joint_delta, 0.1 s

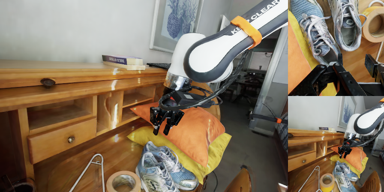R joints 3 2 -1 -133 9 143 26, 547 31 213, 12 10 -99, 51 85 15, 40. Camera 368 468 472, 51 -82 -27, -83 -55 11

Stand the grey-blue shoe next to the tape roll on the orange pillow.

R508535508518527521544500
